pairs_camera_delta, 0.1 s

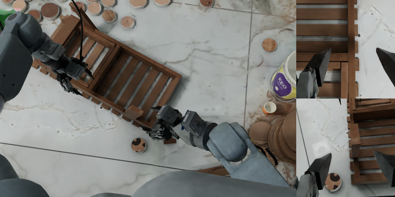R -3 60 1034, -68 -16 72, 50 -81 29, 66. L -207 -40 1134, 46 50 74, -50 83 -25, 66. Camera 1179, 0 -28 -96

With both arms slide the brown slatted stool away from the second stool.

R: position x=+0 y=+0 z=+0 grip=-1 | L: position x=+0 y=+1 z=+1 rotation rx=+0.0 ry=-0.1 rz=+0.1 grip=-1
